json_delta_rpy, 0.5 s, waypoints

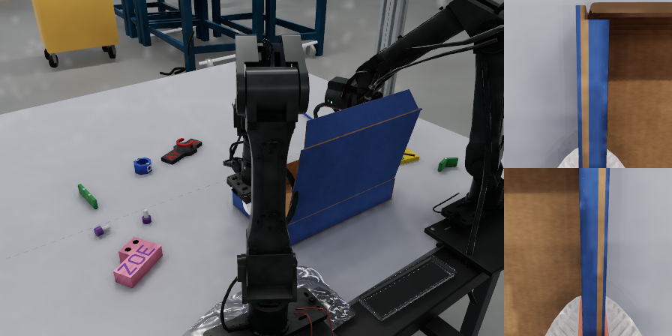R 260 -182 43, 0 -1 -100, 0 -100 1, 9. L 276 133 33, 13 -1 -99, 0 -100 1, 8. Camera -404 589 625, 71 -48 -51, -56 -83 0

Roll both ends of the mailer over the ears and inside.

{"right": {"position": {"x": -48.2, "y": 8.4, "z": 2.0}, "rotation": {"roll": -0.4, "pitch": -0.4, "yaw": -2.5}, "grip": 0.00}, "left": {"position": {"x": -36.9, "y": 6.3, "z": 2.7}, "rotation": {"roll": 0.9, "pitch": 0.4, "yaw": -2.4}, "grip": 0.00}}
